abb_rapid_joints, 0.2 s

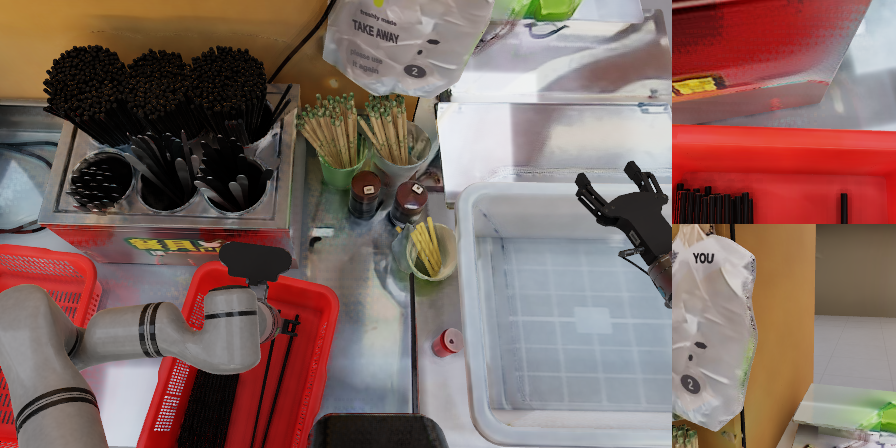R joints 1 108 -42 -122 -110 -76 150, 424 -338 338, 93 22 -29, 23 -97 1, 66. L joints -51 -85 134 118 123 91 -257, 266 138 96, 15 -3 -99, -22 -98 -1, 6. Camera 122 37 975, 35 0 -94, 0 -100 0
T_ROB_R: MoveAbsJ [0.6,108.3,-42.0,-122.1,-110.2,-75.7,150.2], vmax, fine, tool0;
T_ROB_R: g_MoveTo 65.6;
T_ROB_L: MoveAbsJ [-50.6,-85.1,133.6,117.9,122.8,91.0,-256.6], vmax, fine, tool0;
T_ROB_L: g_MoveTo 5.5;

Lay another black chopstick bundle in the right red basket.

T_ROB_L: MoveAbsJ [-46.1,-88.7,139.4,113.5,132.4,84.7,-254.7], vmax, fine, tool0;
T_ROB_L: g_MoveTo 0.0;
